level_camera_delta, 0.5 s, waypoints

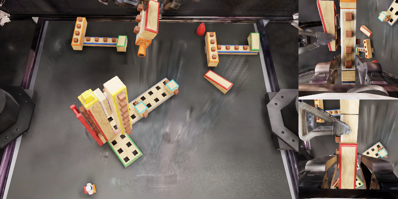R 9 422 427, -34 92 18, 93 35 -5, 31. L -8 448 480, 86 44 -24, -41 89 18, 31. Camera 729, 0 91 41, 100 0 0

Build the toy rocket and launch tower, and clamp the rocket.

R499504500500500499469 L500500500500500500469
